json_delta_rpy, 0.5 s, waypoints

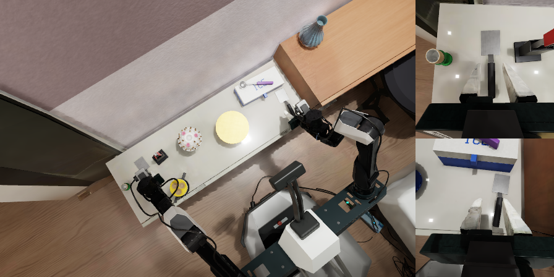R 394 -293 79, 78 -5 -62, -3 -100 3, 40. L 533 395 58, 65 2 -76, 2 -100 -1, 41. Camera 350 197 1418, 12 -8 -99, -59 -81 0

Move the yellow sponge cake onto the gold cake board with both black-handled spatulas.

{"right": {"position": {"x": 14.7, "y": -23.6, "z": -23.7}, "rotation": {"roll": 2.0, "pitch": 1.5, "yaw": -9.6}, "grip": 0.41}, "left": {"position": {"x": 0.0, "y": -0.2, "z": 0.0}, "rotation": {"roll": -0.1, "pitch": 0.0, "yaw": 0.1}, "grip": 0.41}}
